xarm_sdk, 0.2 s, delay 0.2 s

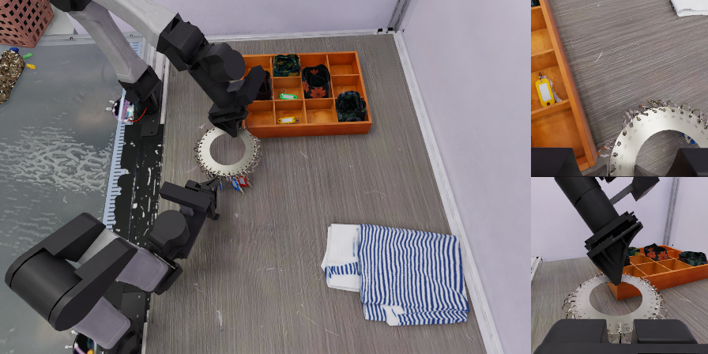R 200 15 76, 40 91 -6, 91 -40 0, 1. L 250 156 85, 49 -29 -82, -39 -92 8, 27. Camera 291 -361 832, 3 45 -89, 100 -7 0
right.set_servo_cartesian([199.7, 15.0, 75.6, 176.4, -86.8, 69.8])
right.set_gripper_position(16)
left.set_servo_cartesian([250.3, 156.0, 85.0, 174.1, -34.1, -19.9])
left.set_gripper_position(311)

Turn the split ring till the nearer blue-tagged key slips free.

right.set_servo_cartesian([198.5, 10.8, 75.9, 187.1, -86.7, 59.0])
right.set_gripper_position(172)
left.set_servo_cartesian([253.2, 152.8, 88.9, 173.5, -35.0, -20.0])
left.set_gripper_position(0)
